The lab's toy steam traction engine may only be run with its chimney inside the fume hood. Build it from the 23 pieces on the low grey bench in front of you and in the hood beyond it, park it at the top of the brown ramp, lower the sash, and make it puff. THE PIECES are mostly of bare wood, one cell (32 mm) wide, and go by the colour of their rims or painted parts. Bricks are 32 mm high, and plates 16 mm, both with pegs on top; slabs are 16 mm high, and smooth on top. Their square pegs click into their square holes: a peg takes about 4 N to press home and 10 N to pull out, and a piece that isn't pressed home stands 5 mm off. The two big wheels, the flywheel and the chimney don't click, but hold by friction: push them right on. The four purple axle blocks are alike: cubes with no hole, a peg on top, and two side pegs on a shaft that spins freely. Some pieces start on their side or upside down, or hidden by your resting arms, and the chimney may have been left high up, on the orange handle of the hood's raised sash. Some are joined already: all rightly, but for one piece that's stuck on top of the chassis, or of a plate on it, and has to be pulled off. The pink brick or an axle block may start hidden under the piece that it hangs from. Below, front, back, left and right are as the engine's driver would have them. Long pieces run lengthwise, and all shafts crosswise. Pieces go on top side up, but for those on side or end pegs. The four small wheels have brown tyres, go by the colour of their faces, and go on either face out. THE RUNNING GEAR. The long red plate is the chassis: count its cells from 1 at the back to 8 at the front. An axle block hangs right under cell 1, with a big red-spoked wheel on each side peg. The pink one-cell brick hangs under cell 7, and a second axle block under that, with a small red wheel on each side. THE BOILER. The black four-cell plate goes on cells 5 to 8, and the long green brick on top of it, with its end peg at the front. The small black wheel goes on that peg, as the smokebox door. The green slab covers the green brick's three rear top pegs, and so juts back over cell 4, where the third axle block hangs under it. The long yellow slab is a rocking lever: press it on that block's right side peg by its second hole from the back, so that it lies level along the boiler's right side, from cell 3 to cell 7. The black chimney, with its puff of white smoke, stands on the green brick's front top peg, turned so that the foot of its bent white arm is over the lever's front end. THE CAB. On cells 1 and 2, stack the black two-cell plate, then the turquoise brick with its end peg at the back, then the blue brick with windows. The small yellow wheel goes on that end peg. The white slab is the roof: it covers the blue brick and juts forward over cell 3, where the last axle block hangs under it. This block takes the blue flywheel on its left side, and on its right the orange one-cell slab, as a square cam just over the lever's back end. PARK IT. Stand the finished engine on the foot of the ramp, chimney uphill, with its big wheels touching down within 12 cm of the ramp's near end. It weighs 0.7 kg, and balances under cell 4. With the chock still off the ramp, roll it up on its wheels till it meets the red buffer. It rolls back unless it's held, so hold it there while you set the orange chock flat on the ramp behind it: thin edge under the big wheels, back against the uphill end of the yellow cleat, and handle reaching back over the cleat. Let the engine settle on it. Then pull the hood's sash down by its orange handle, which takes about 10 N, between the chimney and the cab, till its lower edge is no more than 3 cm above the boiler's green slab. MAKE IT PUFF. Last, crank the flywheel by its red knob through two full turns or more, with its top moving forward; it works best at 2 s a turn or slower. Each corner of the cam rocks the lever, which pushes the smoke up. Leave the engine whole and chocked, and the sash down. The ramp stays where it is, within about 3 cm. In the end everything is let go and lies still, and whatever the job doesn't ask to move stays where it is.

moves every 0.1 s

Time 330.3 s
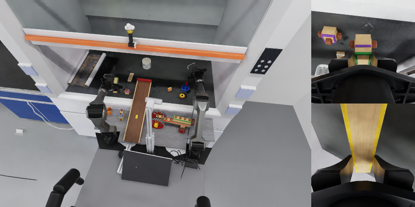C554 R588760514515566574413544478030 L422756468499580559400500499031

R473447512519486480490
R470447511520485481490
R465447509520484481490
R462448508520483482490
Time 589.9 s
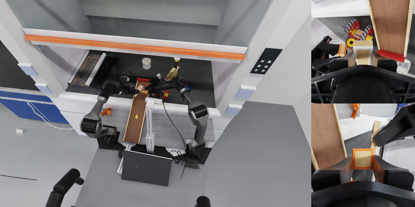C554 R486729440414549515451413504031 L470732440568560542428545553031

R497503506
R498503505
R499502503
R500501502
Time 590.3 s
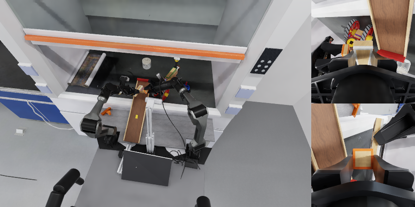C554 R485730441415550516450413503031 L470732440568560542428545553031

hold
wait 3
R500500501
R500501502
R499501502
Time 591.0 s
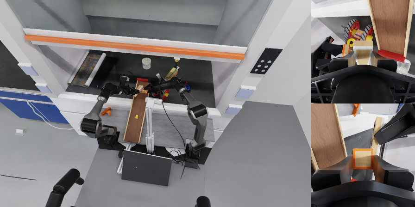C554 R485730442415550516450414503031 L470732440568560542428545553031

R499502501
hold
R499501501
hold
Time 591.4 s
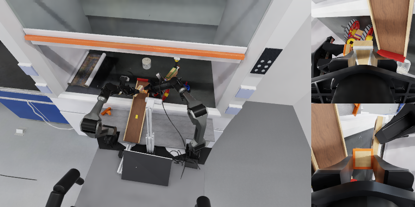C554 R485730442415550516450414503031 L470732440568560542428545553031

R499501501
R499501501
hold
R498500500
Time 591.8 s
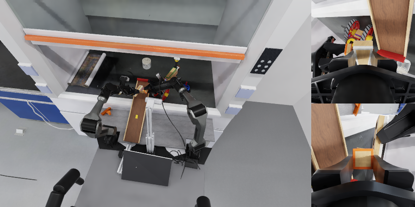C554 R485731442415550516449414503031 L470732440568560542428545553031

R498500501
R498500501
R498500501
R497501502
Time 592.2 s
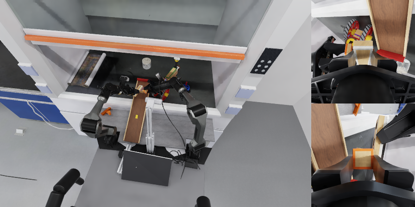C554 R484731443415550516449414503031 L470732440568560542428545553031

R496501502
R497501502
R498501501
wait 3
R499500502 L501499499
R500501502 L502499498
R500500503500501499490 L502499498
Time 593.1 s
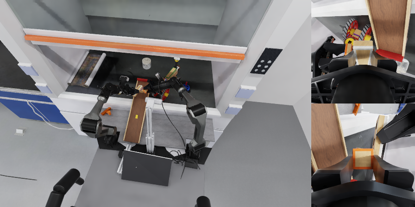C554 R484731443415550516449414502031 L469733441568560543427545552031

R500500503501500499490 L502499498
R501500503499501500490 L502499498
R502501503497502501490 L502499498
R502501502498502501490 L502499498
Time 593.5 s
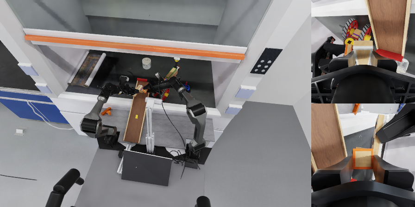C554 R484731444415550517449414502031 L469733441567560543427545552031

R501501501499501500490 L502499498
R501502502 L502499498
R501502501 L502499498
R501501501 L501499498
R501501501 L501499498
R501501501 L501499498
R501501501
hold
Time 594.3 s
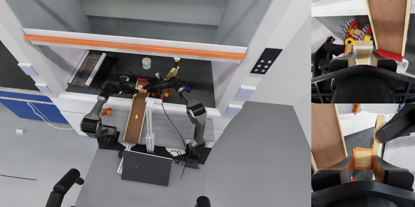C554 R484731444415550517449414503031 L469733441567560543427545552031

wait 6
R497506504 L506495494500503498490
R494512507499502499490 L512490488499505496490
R494516510 L518485481498508493490
R494520512499503498490 L523481475498511491490
R495519513499503498490 L522482475498511492490
R495518512499503498490 L522483475498510492490
R496512509500502499490 L515488482498507495490
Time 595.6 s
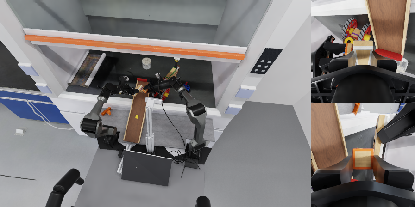C554 R484732444415550516449414503031 L469733441567560544427544551031

R496507507 L511492488499505497490
R497505505500501500490 L508495490499504498490
R497503504 L505497494499503499490
R497501503501500500490 L503498496500502499490
R497500501 L501499498500501500490
R497498500 L499501500500500501490
R497497500 L497502501
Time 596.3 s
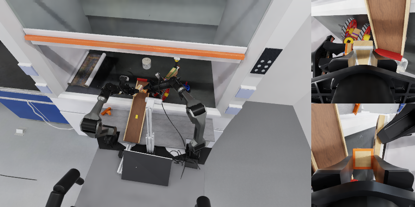C554 R484732444415551516449414504031 L469733442567560544427544552031

R497496499501499501490 L496503503500499502490
R497495499 L494504505500498502490
R497494498 L493505506500497502490
R497494498 L493504506500497502490
R497494498 L494504506500497502490
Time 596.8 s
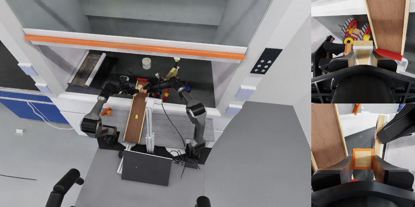C554 R483732444415551516449414504031 L469733442567560544427544552031

R497495498 L494505505500497502490
R497494498 L494505505500497502490
R498495498 L494504505500497502490
R498496499 L494504505500497502490
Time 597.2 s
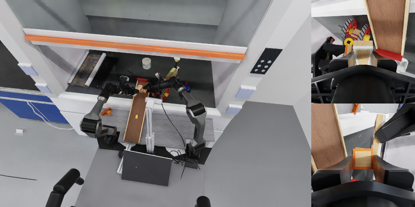C554 R483731444415550517450414504031 L469733441567561543426543552031

R499497498 L494504505500497502490
R499498498 L494503505
R500498498 L495502505
R500499498 L496502505
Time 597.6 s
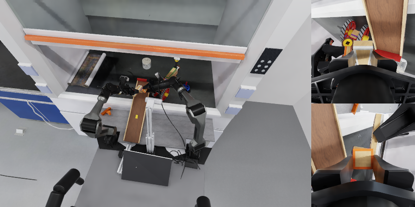C554 R483731444415550517450414503031 L469734441566562543426543552031

R500499498 L497501504
R500499498 L497501504
R500499498 L498501503
R500499498 L499501502
